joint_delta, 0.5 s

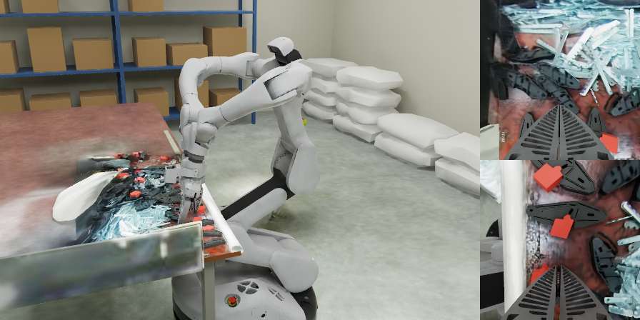R joints 25 5 -118 -81 86 -63 13, 254 80 18, -1 -1 -100, 100 -3 -1, 4. L joints -44 61 139 -114 -138 30 42, 346 257 69, 25 -1 -97, -11 -99 -1, 0. Base. Camera 638 1673 828, -32 -88 -34, -94 34 0

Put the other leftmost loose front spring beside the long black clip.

R509510479504515523496496 B500500499
